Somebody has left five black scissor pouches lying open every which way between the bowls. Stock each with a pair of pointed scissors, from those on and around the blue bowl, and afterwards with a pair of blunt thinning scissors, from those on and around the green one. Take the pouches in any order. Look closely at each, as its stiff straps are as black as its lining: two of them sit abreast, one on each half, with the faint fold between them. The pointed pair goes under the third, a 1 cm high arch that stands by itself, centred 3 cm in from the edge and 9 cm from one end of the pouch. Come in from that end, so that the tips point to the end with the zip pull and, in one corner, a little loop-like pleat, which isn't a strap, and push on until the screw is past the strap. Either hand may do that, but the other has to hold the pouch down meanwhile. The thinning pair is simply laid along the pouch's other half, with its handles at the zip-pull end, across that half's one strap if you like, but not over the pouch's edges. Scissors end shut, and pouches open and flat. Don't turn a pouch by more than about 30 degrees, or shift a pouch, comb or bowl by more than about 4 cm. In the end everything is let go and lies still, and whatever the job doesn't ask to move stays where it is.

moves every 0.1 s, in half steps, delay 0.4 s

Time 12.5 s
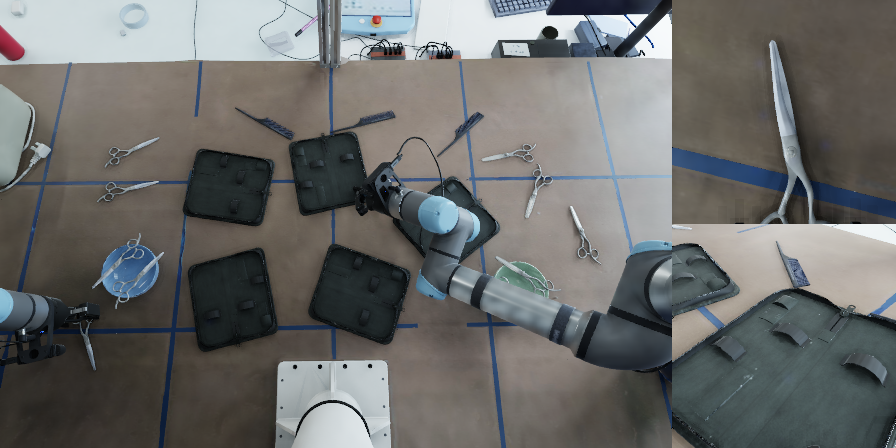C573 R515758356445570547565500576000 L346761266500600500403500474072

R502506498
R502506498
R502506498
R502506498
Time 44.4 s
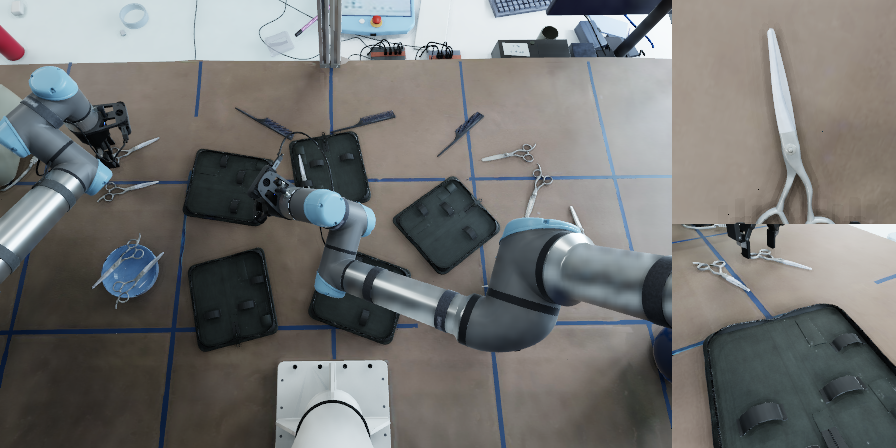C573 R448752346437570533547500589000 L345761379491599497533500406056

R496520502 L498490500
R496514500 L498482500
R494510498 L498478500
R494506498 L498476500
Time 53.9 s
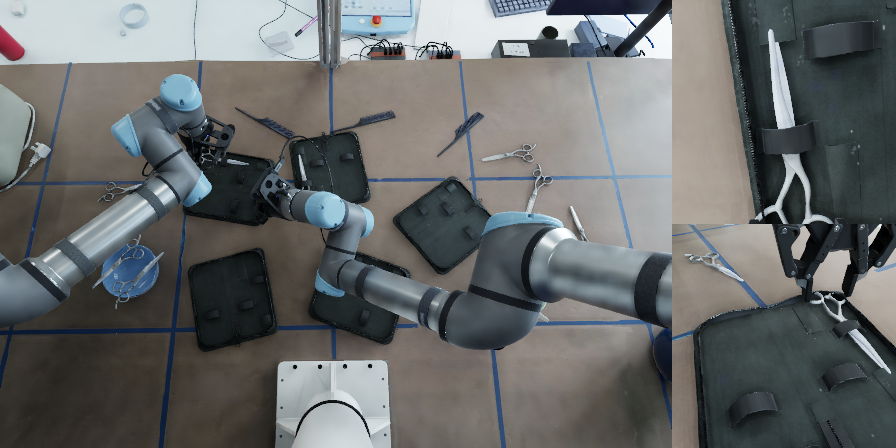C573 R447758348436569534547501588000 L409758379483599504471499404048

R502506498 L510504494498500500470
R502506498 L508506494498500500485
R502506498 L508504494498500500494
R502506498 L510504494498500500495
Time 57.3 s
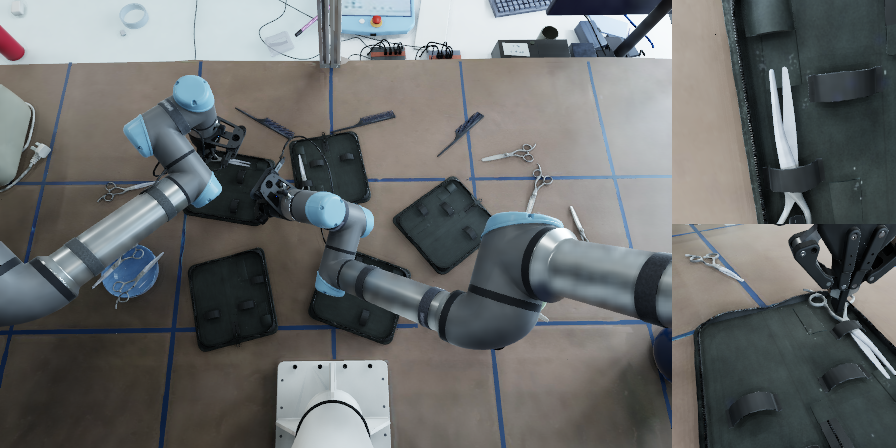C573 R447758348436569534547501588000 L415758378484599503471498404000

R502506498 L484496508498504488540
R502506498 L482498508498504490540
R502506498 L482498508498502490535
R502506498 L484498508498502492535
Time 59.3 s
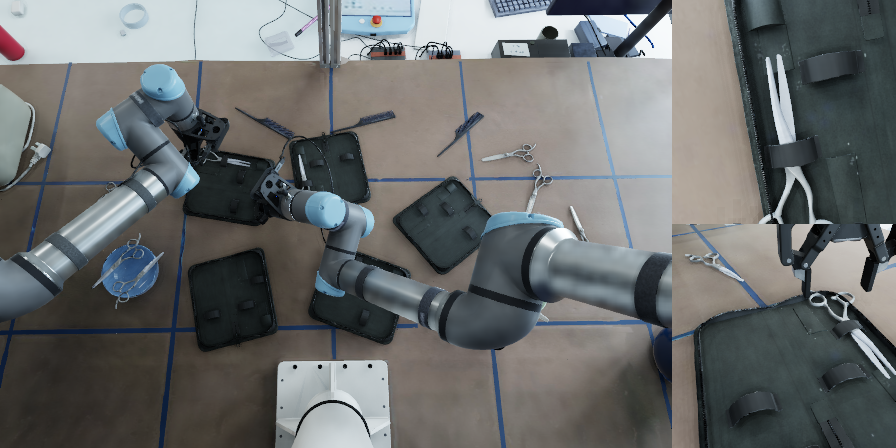C573 R447758348436569534547501588000 L412756380500600500466500406075

R502506498
R500506498
R500504498
R502504498
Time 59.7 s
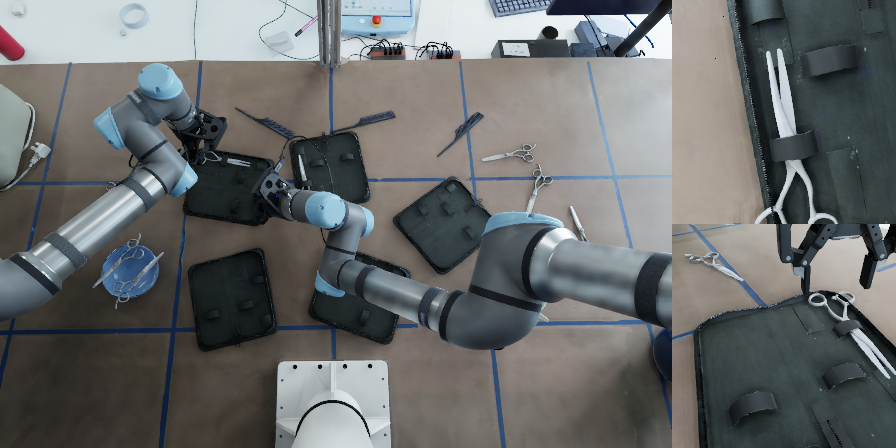C573 R447758348436569534547501588000 L410756380500600500466500406075

R502504498
R502504498
R502504498
R502506498
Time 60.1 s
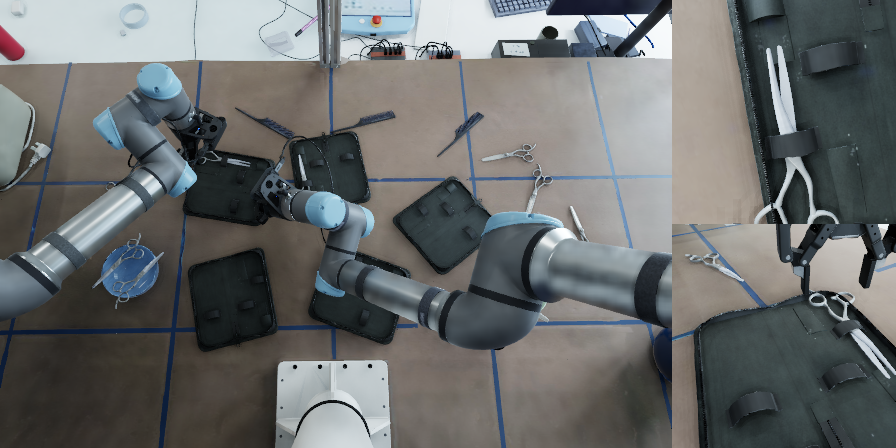C573 R447758348436569534547501588000 L410756380500600500466500406075

R502506498
R502506498
R502506498 L502502498
R502506498 L500506498
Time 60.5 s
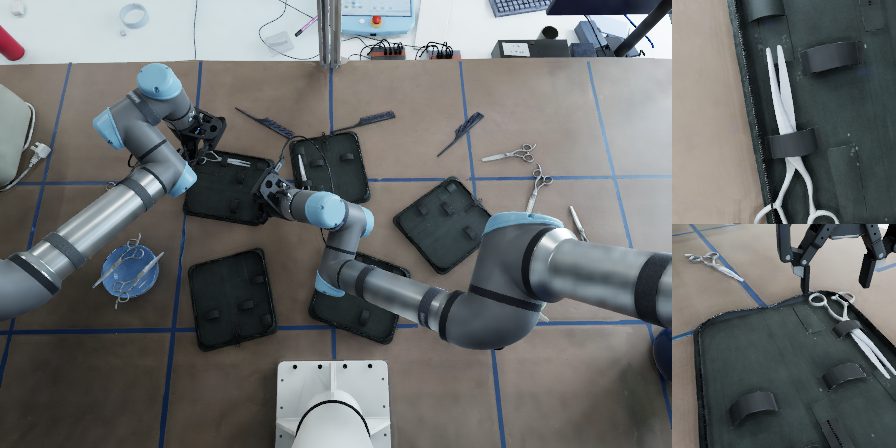C573 R447758348436569534547501588000 L410756380500600500466500406075

R502504498 L500508498
R502504498 L500510498
R502504498 L500510500
R502506498 L500510500
R502506498 L500510500
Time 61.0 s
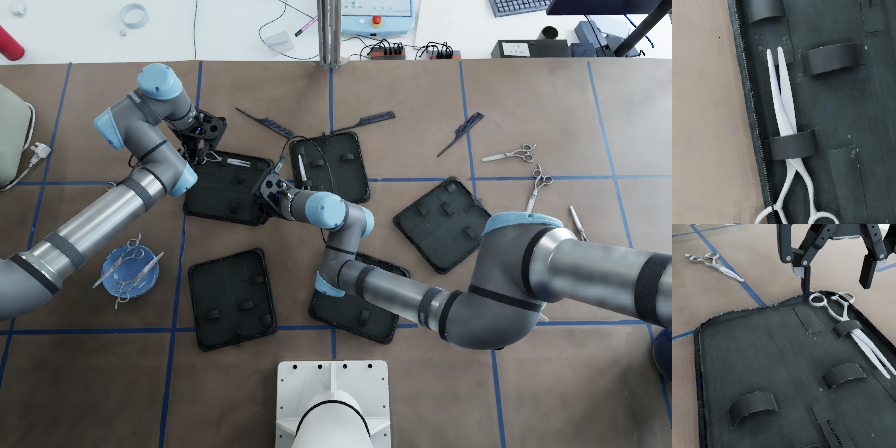C573 R447758348436569534547501588000 L410756380500600500466500406075

R502506498 L500508500
R502506498 L498508500
R502506498 L498508500
R500504498 L498508500
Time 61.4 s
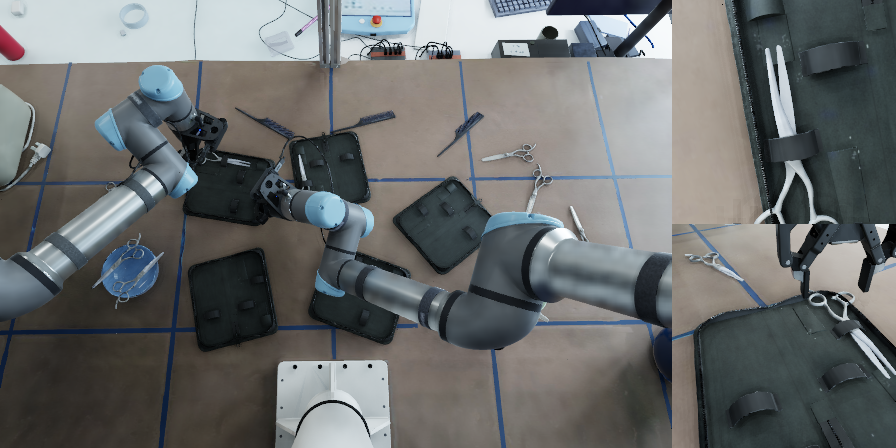C573 R447758348436569534547501588000 L410758380500600500466500406075

R500504498 L500508500
R502504498 L500506500
R502504498 L500506500
R502506498 L500508500
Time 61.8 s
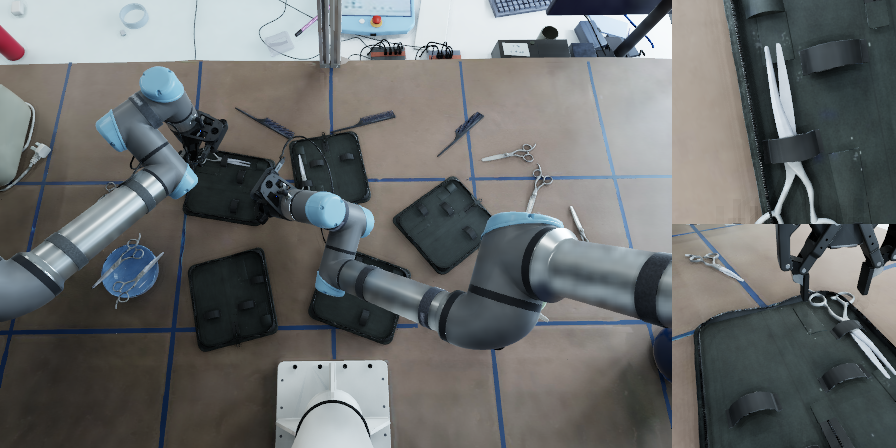C573 R447758348436569534547501588000 L410759380500600500466500406075

R502504498 L500506500
R502506498 L500506500
R502504498
R502506498 L500502502500500500472
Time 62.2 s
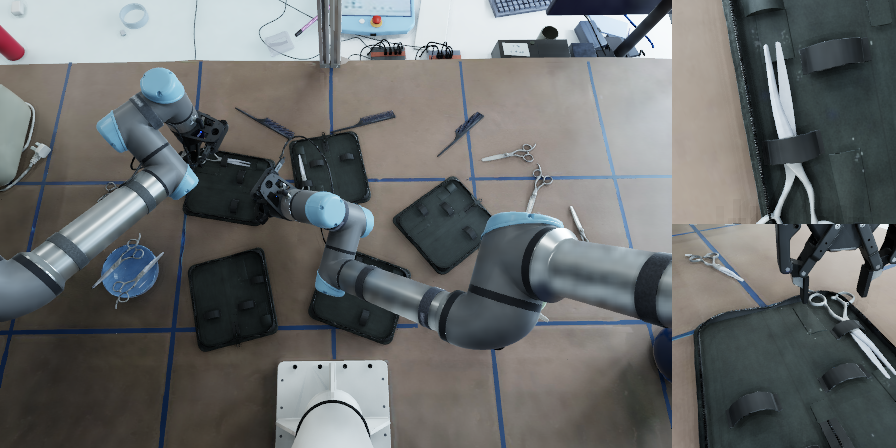C573 R447758348436569534547501588000 L410760380500600500466500406075

R502506498 L500500502500500500472
R502506498 L500500502500500500472
R502506498
R502506498 L498500500500500500488
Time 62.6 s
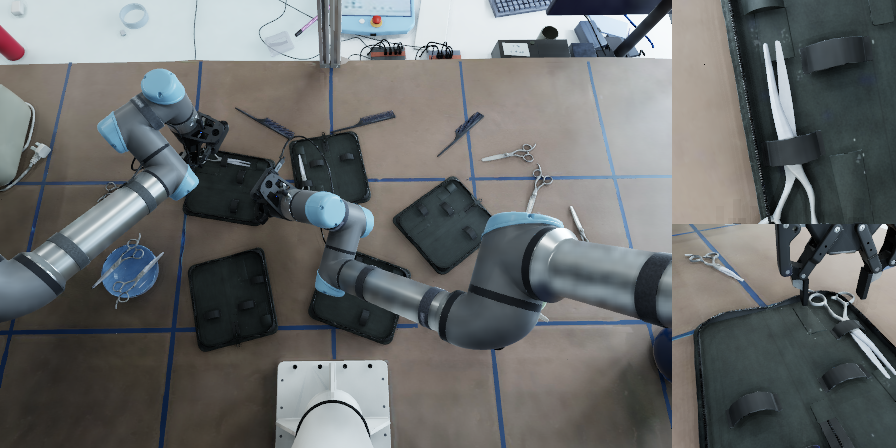C573 R447758348436569534547501588000 L410760380500600500466500406075

R502504498 L498500500500500500492
R502504498 L498500500500500500492
R502504498 L498500500500500500492
R502504498
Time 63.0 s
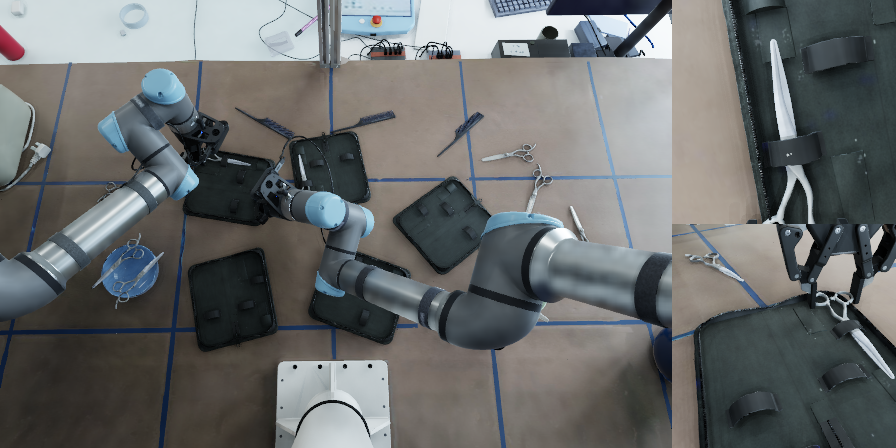C573 R447758348436569534547501588000 L410760380500600500466500406056

R502506498
R502506498
R502506498
R502506498
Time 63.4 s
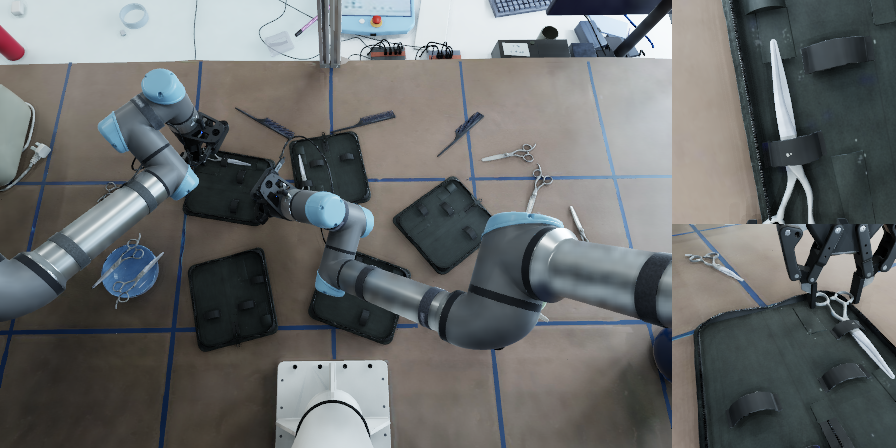C573 R447758348436569534547501588000 L410760380500600500466500406056

R500506498
R500504498
R500504498
R502504498
R502504498
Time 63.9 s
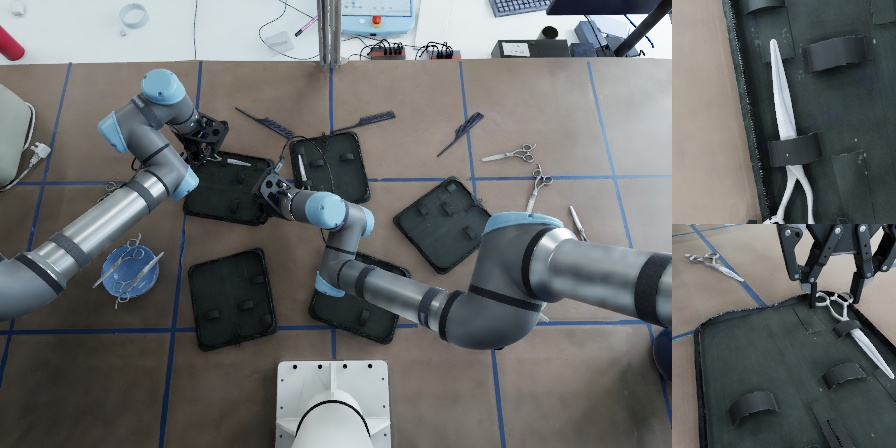C573 R447758348436569534547501588000 L410760380500600500466500406056

R502504498
R502504498
R502506498
R502506498 L502500498500498502490
R502506498 L502500498500498506490
R502506498 L506500496502496506490
R502506498 L512500494502496506490
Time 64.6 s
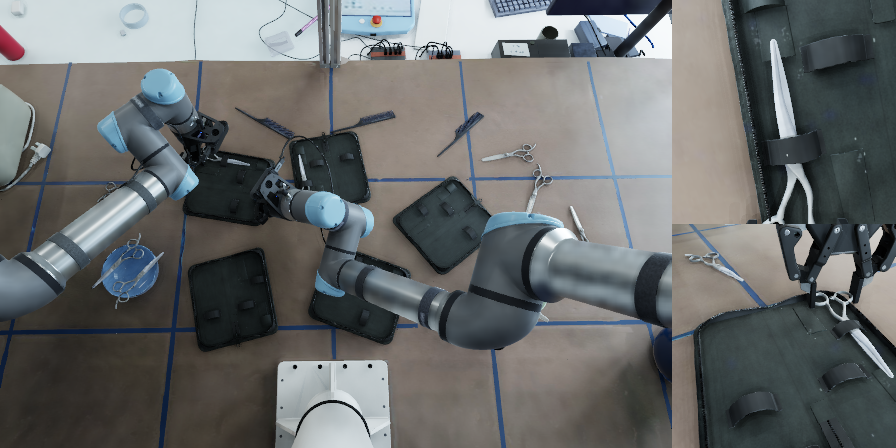C573 R447758348436569534547501588000 L410760380500600500466500406056

R502504498 L514502494
R502504498 L516502494
R502504498 L514502494
R502504498 L516502494
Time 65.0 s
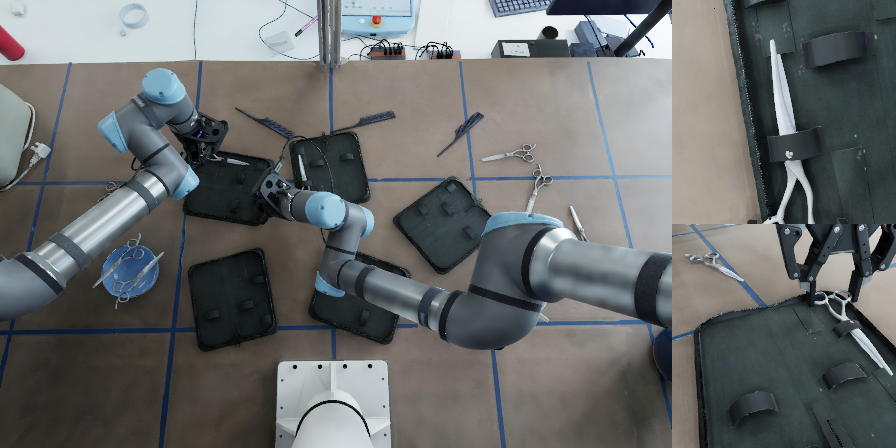C573 R447758348436569534547501588000 L410760380498600500467500406056

R502506498 L516502494500498502490
R502506498 L516502496
R502506498 L516500496
R502506498 L516500498
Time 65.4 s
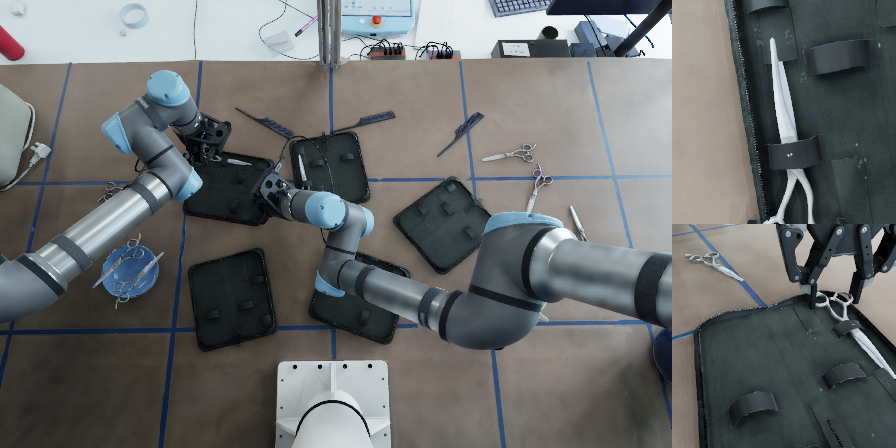C573 R447758348436569534547501588000 L411760380496600501468500405056

R500506498 L516500498
R500504498 L516500498
R500504498 L516500498
R502504498 L516500498
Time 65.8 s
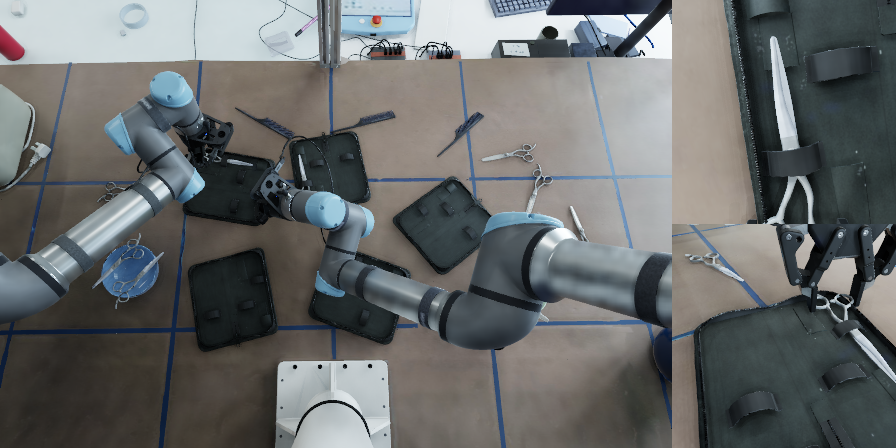C573 R447758348436569534547501588000 L412760379496600501469500405056

R502504498 L516500498
R502504498 L514500498
R502504498 L512500498
R502506498 L510500498
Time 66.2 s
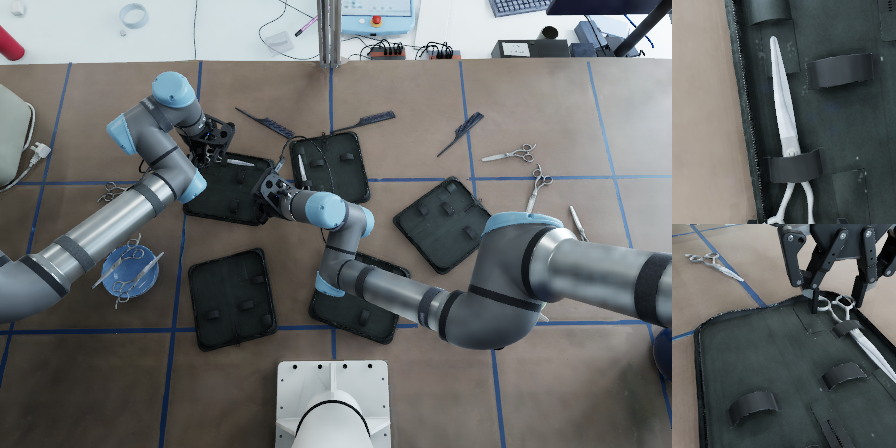C573 R447758348436569534547501588000 L413760379495600501469499405056

R502506498 L506500500
R502506498
R502506498
R502506498
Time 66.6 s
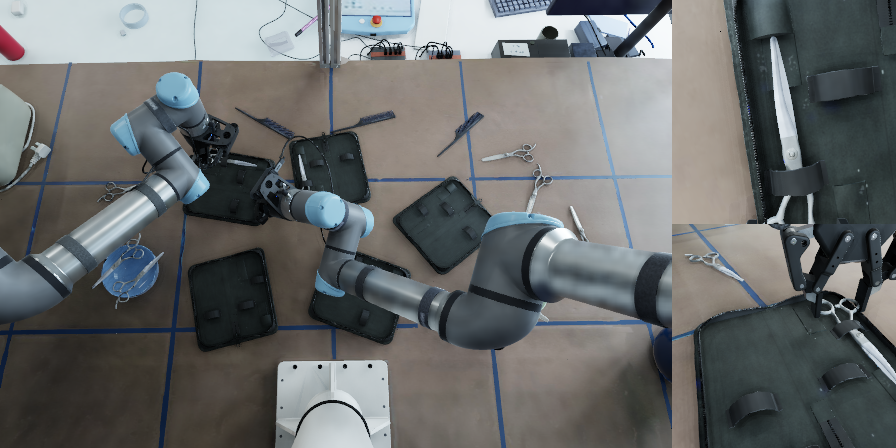C573 R447758348436569534547501588000 L415760379496600501469500405056

R500504498 L496500502
R500504498 L494500502
R500504498 L494500502
R502504498 L494500500
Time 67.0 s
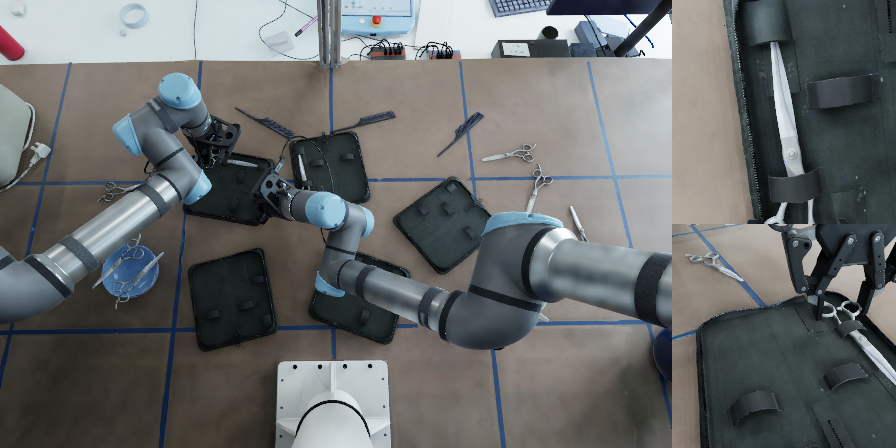C573 R447758348436569534547501588000 L416760379496600501469500405056

R502504498 L494500500
R502504498 L496500500
R502504498 L496500500
R502504498
R502506498
R502506498
R502506498
R502506498
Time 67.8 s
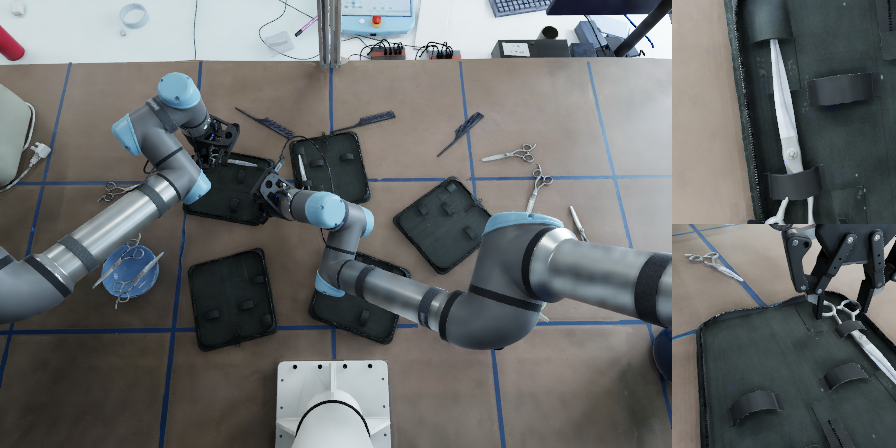C573 R447758348436569534547501588000 L416760379496600501469500405056

R500506498
R500504498
R502504498 L502500500500502498514
R502504498 L500500500500502498511
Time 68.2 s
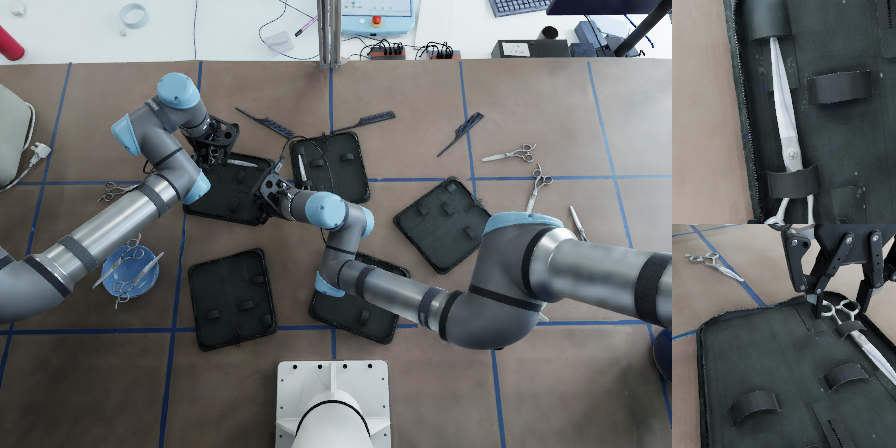C573 R447758348436569534547501588000 L415760379496600501469500405056

R502504498 L500500500500502498511
R502504498 L500500500500500500511
R502496498 L498496500
R502488498 L498492502
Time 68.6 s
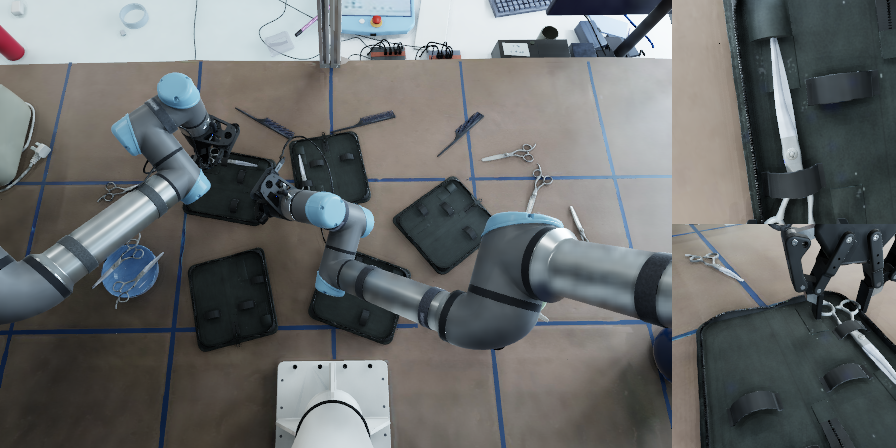C573 R447758348436569534547501588000 L416760379496600501469500405056

R502486498 L498490500
R500476498 L498480502
R498466500 L498472500
R498460502 L498464500
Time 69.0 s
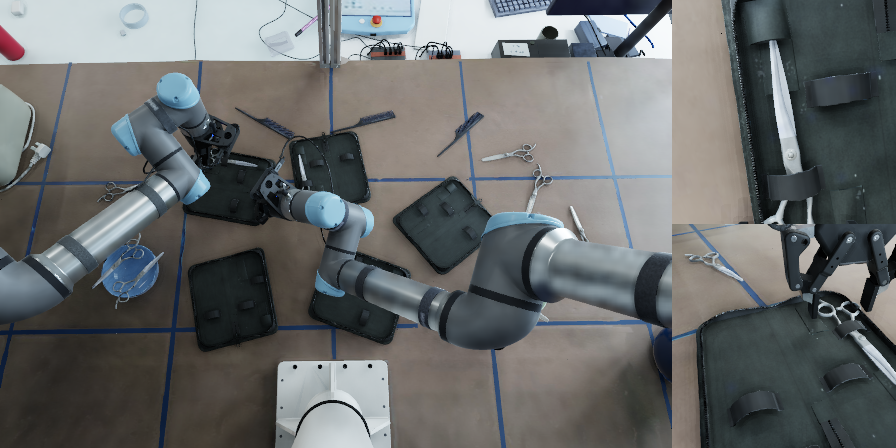C573 R447758348436569533547501588000 L416760379496600501468500405067

R498458504 L500458500
R500466504 L500464500
R500476504 L500472500
R500484504 L500480500
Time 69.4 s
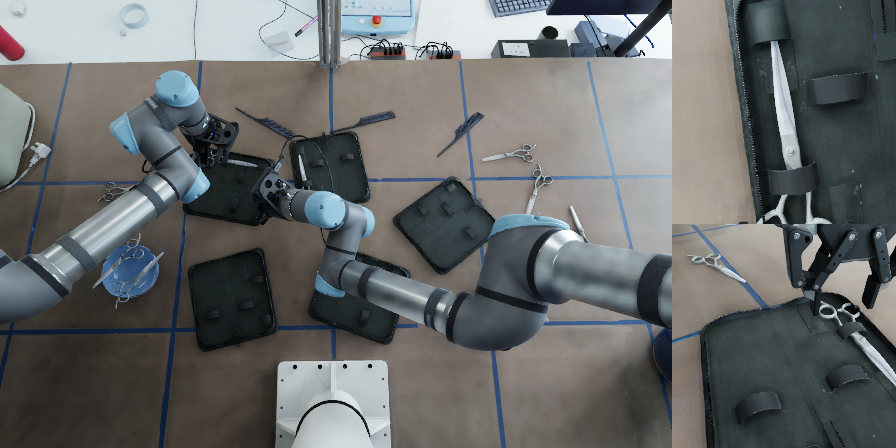C573 R447756347436570533547501588000 L416758379496600501469500405067

R500490502 L500486500
R498492502 L500488500
R498494502 L500490500
R498496504 L500490500
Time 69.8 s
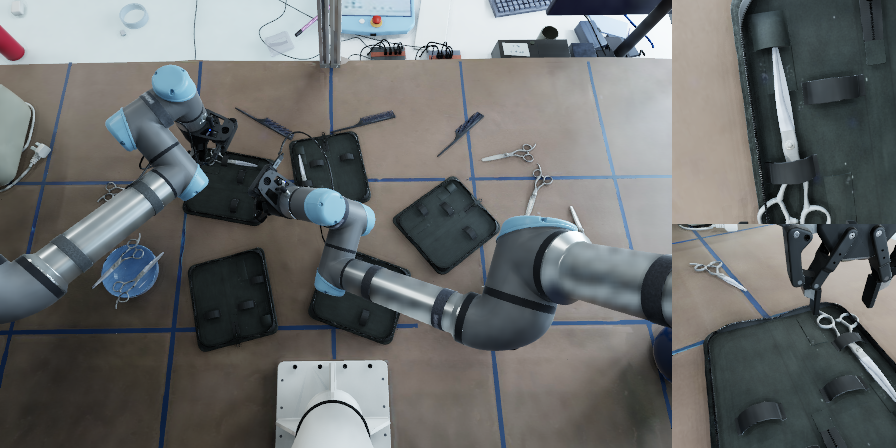C573 R447752347436570533547501588000 L416754379496600501469500405067

R500498502 L500490500
R500498502 L500492500
L500492500
L498492500
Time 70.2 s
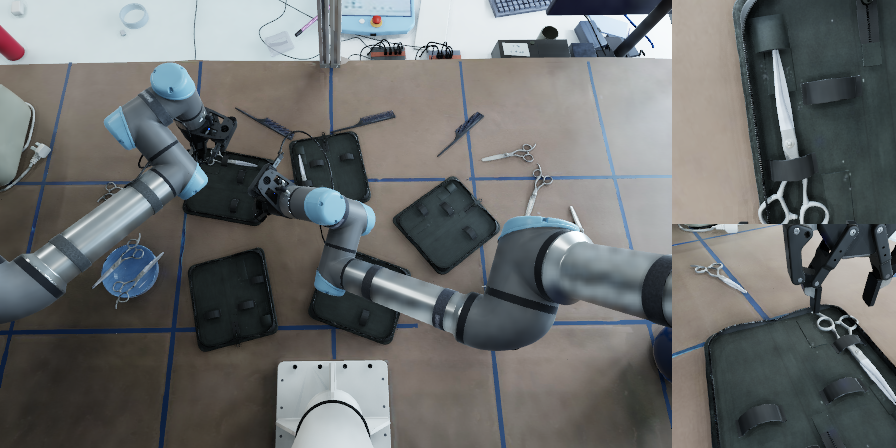C573 R447752347436569533547501588000 L416753379496600501469500405067

L498494500
L498494500
hold
hold
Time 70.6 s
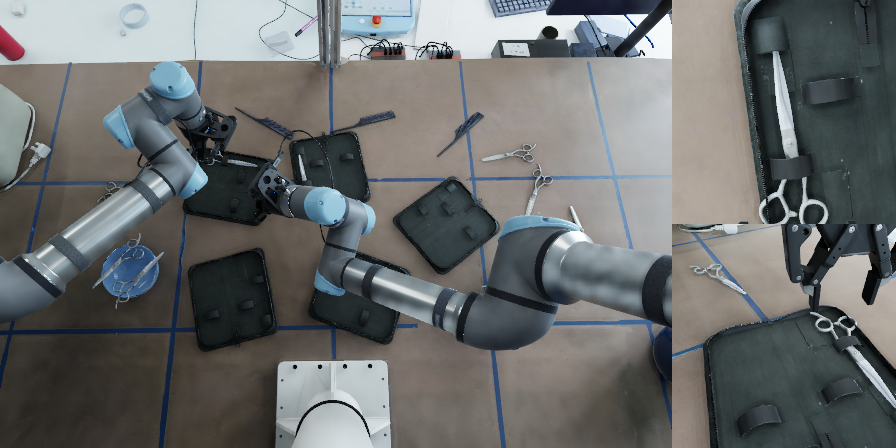C573 R447751347436569533547501588000 L416752379496600501469500405067

hold
hold
hold
L480502496500496500500
